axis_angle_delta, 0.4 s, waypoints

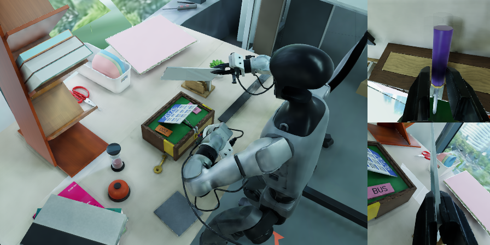R 346 -147 183, 83 53 -21, 55 -66 51, 4. L 258 33 50, 52 -29 -81, 17 96 -24, 16. Camera -129 679 1012, 38 -52 -76, -81 -59 0

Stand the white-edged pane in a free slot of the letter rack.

right position: 1.6 -4.7 2.4; rotation: 0.46 0.45 -0.77 27.7; gripper: 0.0
left position: -0.1 0.0 -0.2; rotation: 0.41 0.76 -0.51 0.7; gripper: 0.0
